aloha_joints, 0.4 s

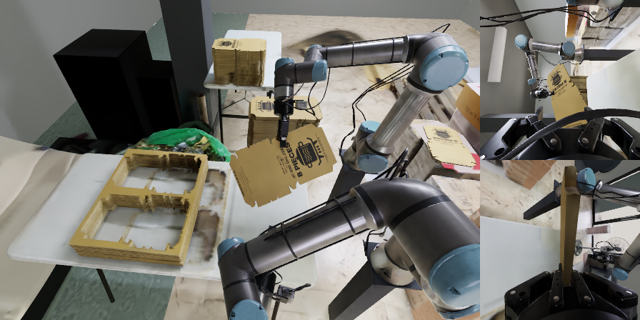R joints 79 -97 110 -88 -46 -19, 428 -31 305, -5 72 -69, -1 69 72, 14. L joints 109 -56 83 -27 -150 90, 463 324 256, -19 -98 0, 0 0 -100, 87. Camera 519 698 948, 7 -70 -71, -100 -10 0
[1.898, -0.979, 1.443, -0.472, -2.619, 1.567, 0.99, 1.374, -1.698, 1.923, -1.530, -0.802, -0.334, 0.16]

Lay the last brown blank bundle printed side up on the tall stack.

[1.943, -0.943, 1.360, -0.422, -2.575, 1.569, 1.00, 1.722, -1.587, 1.513, -1.468, -1.466, -0.344, 0.00]
